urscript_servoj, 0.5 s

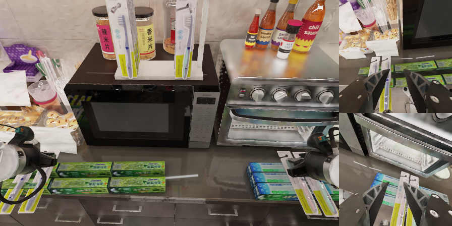R joints -54 9 53 -114 85 43 -2, 473 -394 179, 70 4 -72, 28 -93 22, 34. L joints 53 6 -56 -127 -126 43 49, 436 359 171, 64 11 -76, 1 -99 -14, 34. Camera 82 -42 696, 74 5 -68, 6 -100 0
servoj([-0.9501, 0.1656, 0.9313, -1.9848, 1.4846, 0.7528, -0.0367]) # right
rq_move(141) # right
servoj([0.9230, 0.1048, -0.9858, -2.2094, -2.1967, 0.7482, 0.8604]) # left
rq_move(143) # left

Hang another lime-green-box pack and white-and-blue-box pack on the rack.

servoj([-1.1083, 0.1352, 0.9720, -1.7325, 1.6592, 0.8332, 0.0094]) # right
rq_move(140) # right
servoj([1.0485, 0.2128, -0.9234, -2.0341, -2.2494, 0.7765, 0.6281]) # left
rq_move(140) # left
